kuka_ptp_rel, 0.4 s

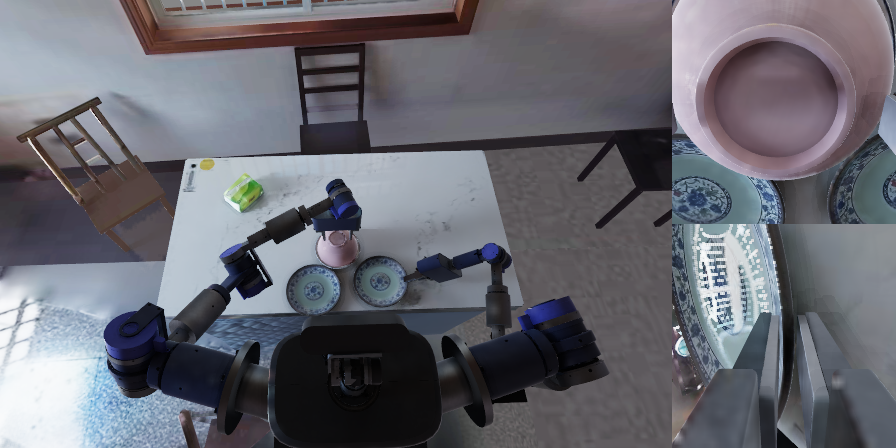R joints 98 -83 -67 -85 55 100 0, 378 -227 31, -1 76 -65, -1 -65 -76, 7. L joints 27 100 -35 -55 -45 100 -66, 511 21 121, 1 0 -100, 0 -100 0, 85. Camera -159 18 1399, 49 0 -87, -3 -100 -2

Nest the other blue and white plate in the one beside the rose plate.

R: PTP_REL {A1 -0.73, A2 -0.98, A3 0.06, A4 -4.67, A5 0.77, A6 1.94, A7 3.35}
R: GRIP(0.0)
L: PTP_REL {A1 -1.09, A2 -1.08, A3 -1.29, A4 -3.34, A5 -0.86, A6 3.44, A7 -0.95}
L: GRIP(84.9)
